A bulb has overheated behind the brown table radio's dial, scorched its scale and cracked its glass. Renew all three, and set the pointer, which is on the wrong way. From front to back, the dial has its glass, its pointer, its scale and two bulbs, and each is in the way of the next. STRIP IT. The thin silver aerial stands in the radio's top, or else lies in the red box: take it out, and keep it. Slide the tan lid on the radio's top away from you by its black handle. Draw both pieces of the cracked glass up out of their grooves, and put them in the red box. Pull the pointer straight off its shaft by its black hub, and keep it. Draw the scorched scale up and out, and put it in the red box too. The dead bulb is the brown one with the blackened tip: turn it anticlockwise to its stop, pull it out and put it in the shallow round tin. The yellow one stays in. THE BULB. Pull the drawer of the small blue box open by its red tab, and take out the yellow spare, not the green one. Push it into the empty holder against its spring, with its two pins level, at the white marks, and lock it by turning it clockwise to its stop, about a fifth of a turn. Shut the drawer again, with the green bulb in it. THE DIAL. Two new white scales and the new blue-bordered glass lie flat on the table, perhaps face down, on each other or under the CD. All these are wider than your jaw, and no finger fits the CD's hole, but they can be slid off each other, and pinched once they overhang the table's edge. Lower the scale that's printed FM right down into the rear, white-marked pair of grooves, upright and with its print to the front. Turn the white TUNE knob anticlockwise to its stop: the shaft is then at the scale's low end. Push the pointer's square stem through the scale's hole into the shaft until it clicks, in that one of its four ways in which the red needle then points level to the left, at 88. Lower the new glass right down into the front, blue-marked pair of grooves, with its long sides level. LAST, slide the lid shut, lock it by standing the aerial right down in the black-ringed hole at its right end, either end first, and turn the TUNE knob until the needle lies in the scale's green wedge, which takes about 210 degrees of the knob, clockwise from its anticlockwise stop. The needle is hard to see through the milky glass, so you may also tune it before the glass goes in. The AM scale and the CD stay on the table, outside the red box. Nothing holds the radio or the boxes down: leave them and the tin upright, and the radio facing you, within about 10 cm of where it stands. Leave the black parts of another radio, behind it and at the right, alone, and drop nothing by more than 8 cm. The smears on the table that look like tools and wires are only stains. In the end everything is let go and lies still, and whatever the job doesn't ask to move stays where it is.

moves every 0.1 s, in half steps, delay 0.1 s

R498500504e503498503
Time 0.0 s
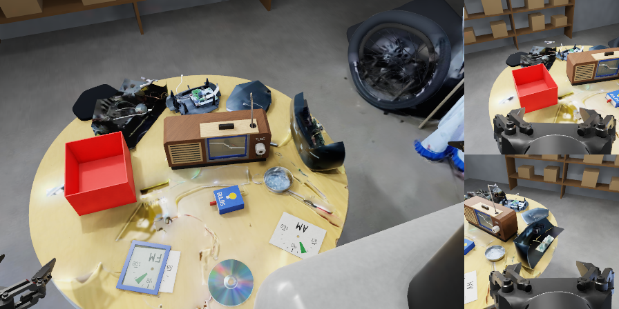C552 R629642373448558563576497565090e670610235 L416639301505556583600501493090e462611169

R494496519503498497500e512492516
R486492537506496496500e525484533
R473490556507496494500e536476553
R460490572508494492500e545468572
R442488582510490493500e547464591
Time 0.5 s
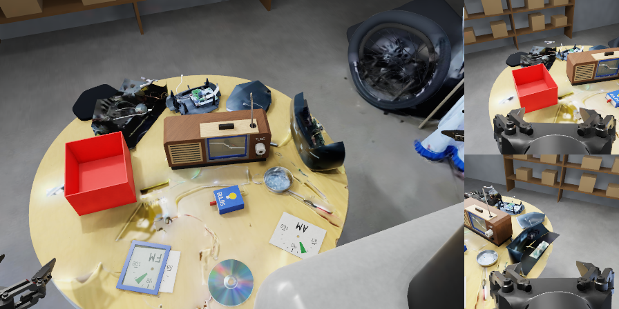C552 R625639384450556566575490565090e675606244 L416639301505556583600501493090e462611169

R427490592511490494500e548460609
R412494597511490494500e544458624
R390500596511490496500e536458641
R374506593509490500500e525462653
R356516585506490501500e511468664
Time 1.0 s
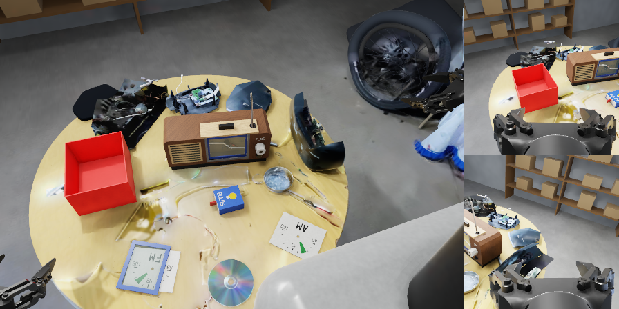C552 R605636409449549570572480567090e683598273 L416639301505556583600501493090e462611169

R344526576505492502500e495476670
R332536559502492505500e479484672
R327548542498494505500e463494669
R327556525496496505500e447504665
R328562508495498507500e434514655
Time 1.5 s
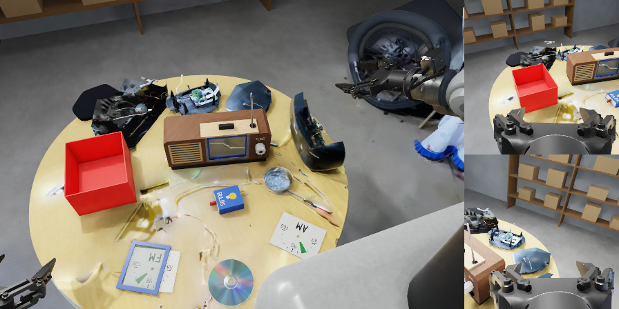C552 R568643426447545572572481566090e678594312 L416639301505556583600501493090e462611169

R336570491492500508500e423522641
R347580474489500504500e416528627
R359578462488500503500e411532612
R376574454487500501500e413534593
R393568451489502500500e416536577
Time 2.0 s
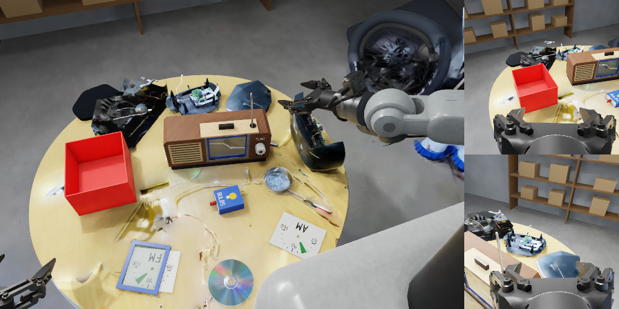C552 R536660422448548570576489564090e661600341 L416639301505556583600501493090e462611169

R408560451489502500500e424534563
R427554453489500500500e436528546
R448538464494500499500e453522532
R470524478e470514518
R485512489e485506509
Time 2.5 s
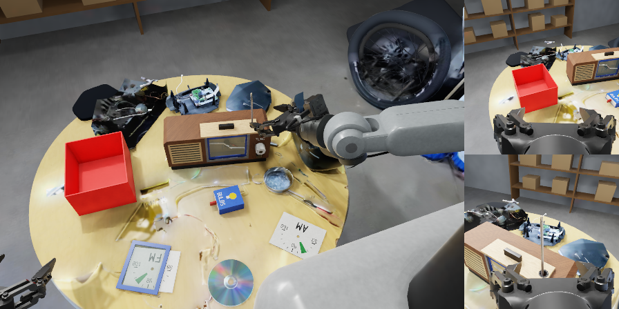C552 R520670413449552568577492563090e647606352 L416639301505556583600501493090e462611169

R497506497
hold
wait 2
R497504501498500499485
R496504505497500501485
R495504507497500501475
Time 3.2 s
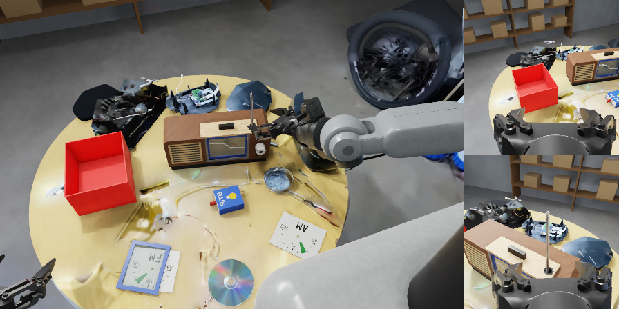C552 R520672413449553568577493563078e646606353 L416639301505556583600501493090e462611169

R495502507498500499483
R493500506500500500476
R492498508500500500483
R492500508500500500475
R492500508499500502483
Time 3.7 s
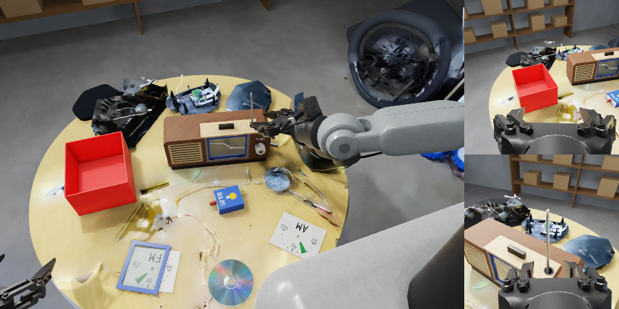C552 R519673414450554567577493563044e644607354 L416639301505556583600501493090e462611169

R489504510499500502486
R489508515498500499494
R486512516
R484510517
R486508516
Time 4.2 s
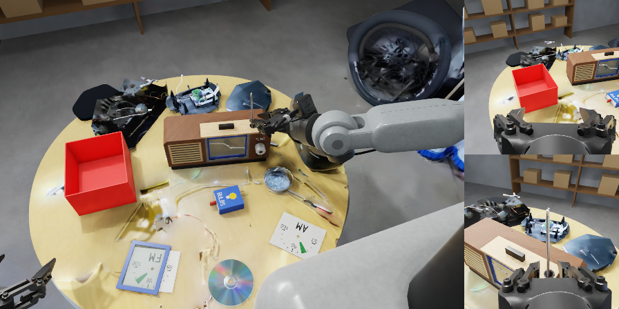C552 R517675418450555567577494563031e642607355 L416639301505556583600501493090e462611169

R489508510
R493504506502500501469
R495500502502500501469
R498500499500500500481
hold
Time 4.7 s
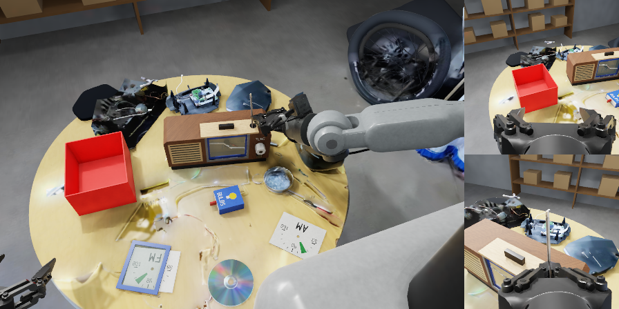C552 R515676419450555567577494563005e640608356 L416639301505556583600501493090e462611169

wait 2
R499484502
R497468501
R495454502
R495448502
R497448503
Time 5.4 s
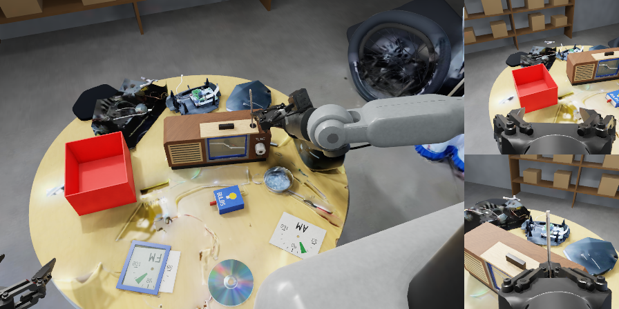C552 R515670419450556567577494563005e640606356 L416639301505556583600501493090e462611169

R497448503
R497450503
R496450505
R496450505
R494448504
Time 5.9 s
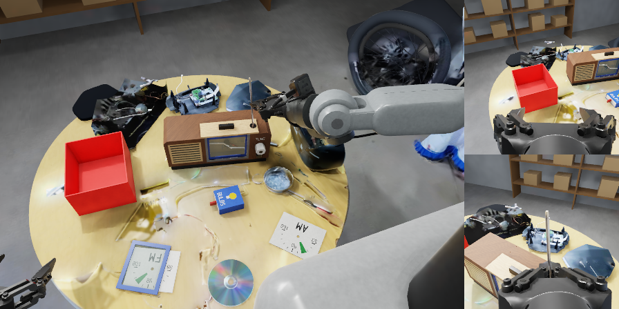C552 R514660419450556567577494563005e641602356 L416639301505556583600501493090e462611169

R497464503
R497480503
R502496501
R502496501
R502496501
R501496503
R501496503
R501496503
R501496503
R501498503
hold
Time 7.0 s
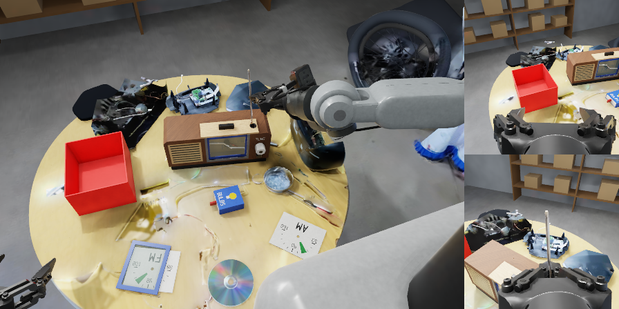C552 R513656419450555567577494563005e641601357 L416639301505556583600501493090e462611169

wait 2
R496498498498504505497e500506500
R484496493488512517497e493518501
R469502482476520531497e482538505
R457510473462530542497e472558505
R464526462448542549497e464576502
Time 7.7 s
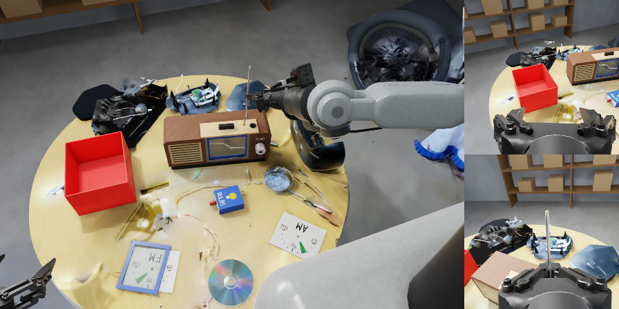C552 R510655417449555566585520549005e638608356 L416639301505556583600501493090e462611169

R469546447434552550497e460590496
R478570425423556547497e460598487
R483584401414554541497e462600477
R489588381409550534497e468598468
R489576371412546527497e470590465
